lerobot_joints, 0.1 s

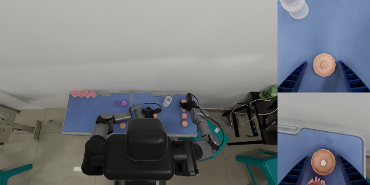R joints -12 -48 19 -65 112 -27 66, 432 -424 33, 61 9 -79, 15 -99 0, 65. L joints -50 12 -78 -68 42 39 88, 315 -135 20, 16 -48 -86, -95 -31 -1, 71. Camera 19 -4 1364, 36 0 -93, -1 -100 -1
{"right_j1.pos": -12.4, "right_j2.pos": -47.7, "right_j3.pos": 19.4, "right_j4.pos": -64.9, "right_j5.pos": 111.7, "right_j6.pos": -26.9, "right_j7.pos": 66.3, "right_grip.pos": 64, "left_j1.pos": -50.0, "left_j2.pos": 12.3, "left_j3.pos": -77.7, "left_j4.pos": -67.8, "left_j5.pos": 41.8, "left_j6.pos": 39.1, "left_j7.pos": 87.8, "left_grip.pos": 69}

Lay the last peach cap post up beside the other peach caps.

{"right_j1.pos": -12.4, "right_j2.pos": -47.7, "right_j3.pos": 19.4, "right_j4.pos": -64.9, "right_j5.pos": 111.7, "right_j6.pos": -26.9, "right_j7.pos": 66.3, "right_grip.pos": 64, "left_j1.pos": -50.2, "left_j2.pos": 10.8, "left_j3.pos": -78.0, "left_j4.pos": -65.0, "left_j5.pos": 43.1, "left_j6.pos": 38.4, "left_j7.pos": 89.0, "left_grip.pos": 30}
